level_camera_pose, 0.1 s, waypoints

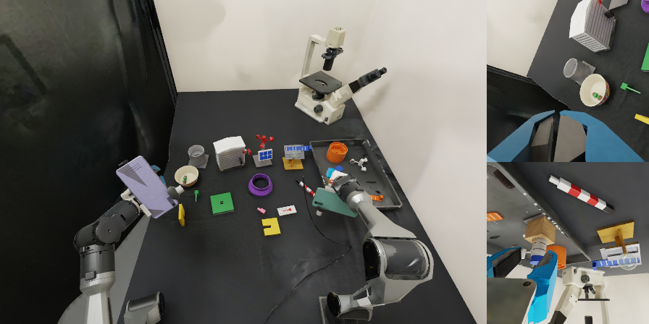R 387 753 583, 32 69 65, -89 -2 46, 45. L -261 588 444, 16 47 87, 43 76 -49, 52. Camera 858, -1 75 66, 100 1 0
R597688396532569565411498546045 L435647361516547587543576451052

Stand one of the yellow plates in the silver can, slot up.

R586686392526573563415486551045 L435647361516547587543576451053
